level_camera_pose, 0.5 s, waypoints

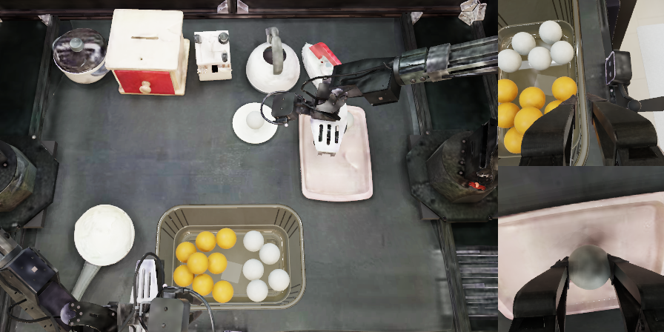R 170 830 379, 2 100 -1, 12 0 99, 32. L -77 741 34, 70 71 8, 2 9 -100, 7. Camera 867, 1 93 35, 100 -1 0
R542708345502600499512500599032 L481685258570571508502509400007

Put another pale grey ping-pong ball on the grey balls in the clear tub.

R527681320502600501521499598012 L481685258570571508502509400000
